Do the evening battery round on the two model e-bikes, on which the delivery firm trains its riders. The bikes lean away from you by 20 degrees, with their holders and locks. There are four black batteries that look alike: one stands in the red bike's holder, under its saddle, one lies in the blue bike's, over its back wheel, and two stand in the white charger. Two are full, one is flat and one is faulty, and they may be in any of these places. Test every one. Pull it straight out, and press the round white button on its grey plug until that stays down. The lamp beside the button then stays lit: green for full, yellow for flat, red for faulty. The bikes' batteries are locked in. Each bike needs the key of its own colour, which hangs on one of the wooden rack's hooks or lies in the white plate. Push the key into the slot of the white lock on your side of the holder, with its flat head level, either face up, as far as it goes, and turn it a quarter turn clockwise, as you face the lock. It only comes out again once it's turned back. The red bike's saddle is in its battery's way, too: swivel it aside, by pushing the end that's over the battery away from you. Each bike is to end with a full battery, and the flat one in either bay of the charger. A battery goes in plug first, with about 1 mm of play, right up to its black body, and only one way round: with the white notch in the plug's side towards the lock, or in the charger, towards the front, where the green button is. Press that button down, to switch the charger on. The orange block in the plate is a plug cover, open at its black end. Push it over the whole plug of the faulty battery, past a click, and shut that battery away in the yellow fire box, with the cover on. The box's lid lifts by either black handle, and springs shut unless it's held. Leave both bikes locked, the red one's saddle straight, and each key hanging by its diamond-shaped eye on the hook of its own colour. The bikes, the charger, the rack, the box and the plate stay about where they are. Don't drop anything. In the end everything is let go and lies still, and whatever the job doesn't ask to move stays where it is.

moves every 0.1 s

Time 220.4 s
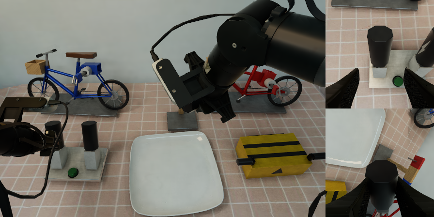C545 R517578334482589543457454578036 L425605324502586551600500496065

R519476514501520517490 L498490506503500500500
R517476514502520517490 L499490506503500500500
R517476515502520517490 L499491505
R517477515502520517490 L500494503
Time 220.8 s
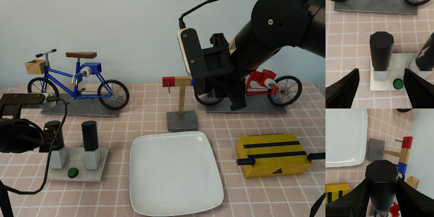C545 R523572337479586547480449584036 L425604326502585552600500496065

R518477516502521518490 L500496500
R517477517502521518490 L501498499
R510483514503514513490
R509484513503513512490
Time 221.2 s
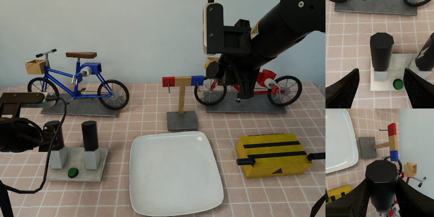C545 R530567342477582552507448585036 L425603326502585553600500496065

R509485513503512512490
R510485513502512512490
R506487511503509509490
R504488510503508508490
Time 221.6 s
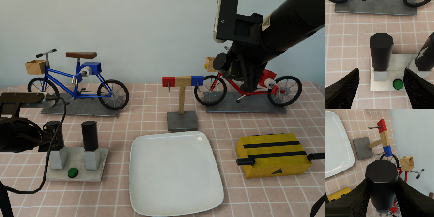C545 R533564344476580554521449584036 L425603326502585553600500496065

R503489510503507508490
R504489511503507508490
R504489511503507508490
R504490510503507508490
